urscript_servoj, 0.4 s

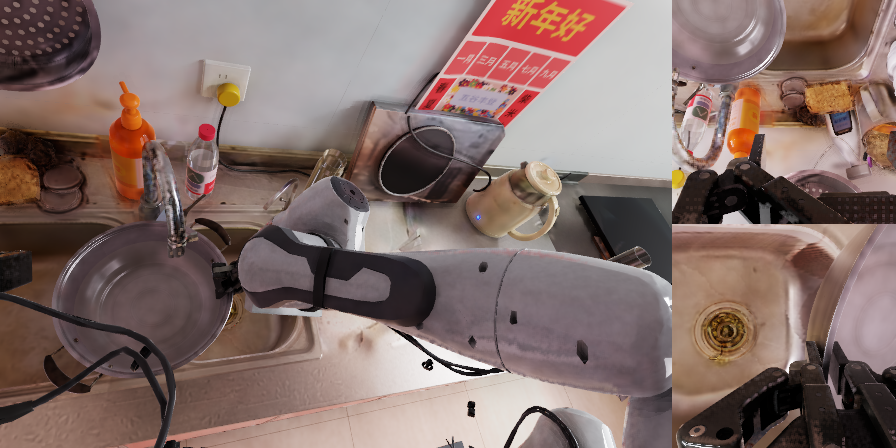R joints 57 15 -18 -130 48 148 -3, 416 88 105, -5 38 -92, 0 92 38, 12. L joints 1 -63 11 -159 7 127 2, 352 373 401, 50 1 -86, -3 100 0, 88. Camera 158 195 828, 45 -40 -80, -20 -92 35
servoj([0.9928, 0.2631, -0.3065, -2.2741, 0.8363, 2.5905, -0.0485]) # right
rq_move(219) # right
servoj([0.0120, -1.1035, 0.1876, -2.7812, 0.1201, 2.2106, 0.0400]) # left
rq_move(0) # left

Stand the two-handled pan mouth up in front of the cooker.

servoj([0.9354, 0.0508, -0.3574, -2.5013, 0.8363, 2.5832, -0.2021]) # right
rq_move(255) # right
